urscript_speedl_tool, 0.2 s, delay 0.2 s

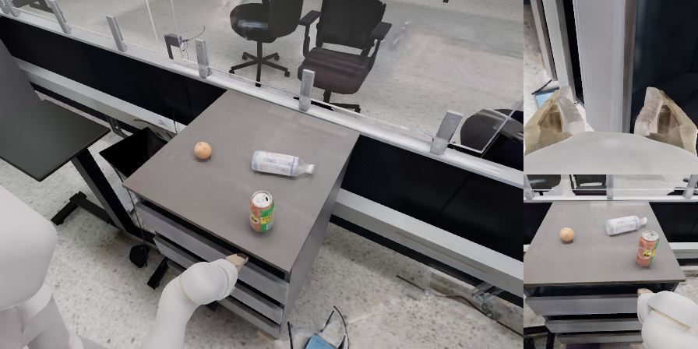R -72 839 353, 30 81 50, 41 -59 70, 82. Camera 735, 0 75 66, 100 0 0

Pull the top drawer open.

speedl(in_tool([0.000, 0.023, 0.078, 0.00, 0.00, 0.00]), a=5)
rq_move(139)
